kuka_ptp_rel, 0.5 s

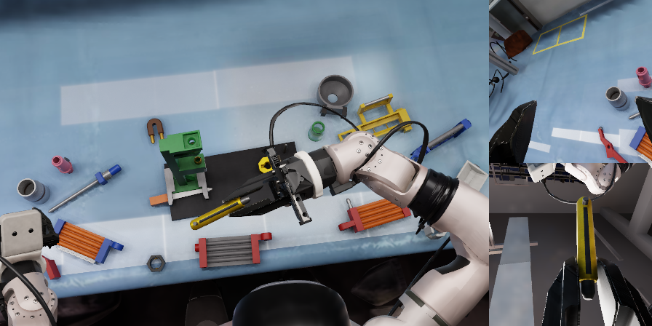R joints -96 -70 76 -13 -77 8 -56, 200 38 371, -32 95 7, -95 -31 -9, 14. L joints 21 69 66 -38 -68 78 16, 235 381 246, 77 46 -44, 21 -84 -51, 82. Camera 86 37 952, 28 -3 -96, -10 -100 0

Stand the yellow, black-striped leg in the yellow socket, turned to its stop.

R: PTP_REL {A1 -5.41, A2 16.12, A3 23.09, A4 23.26, A5 -11.43, A6 -4.07, A7 -1.02}
R: GRIP(0.0)
L: GRIP(83.1)
